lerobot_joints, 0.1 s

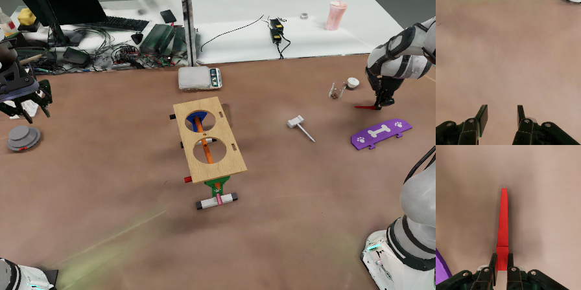R joints -11 37 -12 -107 6 143 -106, 595 -769 17, -1 -5 -100, 99 -13 0, 15. L joints -11 -29 -2 -143 -1 115 144, 386 442 305, 0 0 -100, -41 91 0, 42. Camera -202 3 857, 62 -6 -79, -10 -99 0
{"right_j1.pos": -11.5, "right_j2.pos": 36.6, "right_j3.pos": -11.7, "right_j4.pos": -107.1, "right_j5.pos": 5.8, "right_j6.pos": 143.3, "right_j7.pos": -106.4, "right_grip.pos": 17, "left_j1.pos": -11.0, "left_j2.pos": -28.6, "left_j3.pos": -1.7, "left_j4.pos": -142.7, "left_j5.pos": -1.1, "left_j6.pos": 115.2, "left_j7.pos": 144.0, "left_grip.pos": 48}

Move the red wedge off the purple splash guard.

{"right_j1.pos": -11.3, "right_j2.pos": 36.4, "right_j3.pos": -11.8, "right_j4.pos": -107.5, "right_j5.pos": 5.7, "right_j6.pos": 143.6, "right_j7.pos": -105.4, "right_grip.pos": 4, "left_j1.pos": -11.0, "left_j2.pos": -28.6, "left_j3.pos": -1.7, "left_j4.pos": -142.7, "left_j5.pos": -1.1, "left_j6.pos": 115.2, "left_j7.pos": 144.0, "left_grip.pos": 48}
